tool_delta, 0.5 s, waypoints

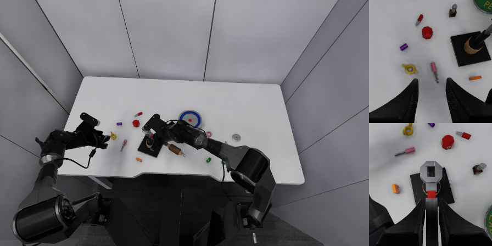R -105 784 374, -46 84 29, 55 1 84, 14. L -321 760 365, 31 82 49, 86 -1 -52, 32. Camera 936, 2 87 49, 100 -2 0

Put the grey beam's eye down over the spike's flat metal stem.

R497500505500500500486 L500500500500500500499
